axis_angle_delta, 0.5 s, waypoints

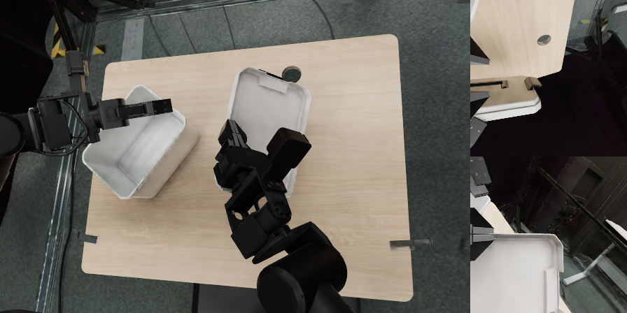R 323 -17 224, 82 41 -40, -3 -67 -74, 1. L 376 125 217, 27 -88 -39, -29 -46 84, 29. Camera 150 -199 811, 20 27 -94, 6 -96 -26

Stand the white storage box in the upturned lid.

right position: 0.2 2.1 -4.2; rotation: -0.94 0.16 0.30 14.0; gripper: 0.0
left position: -0.4 5.8 -1.0; rotation: 0.86 -0.49 -0.11 14.1; gripper: 3.4
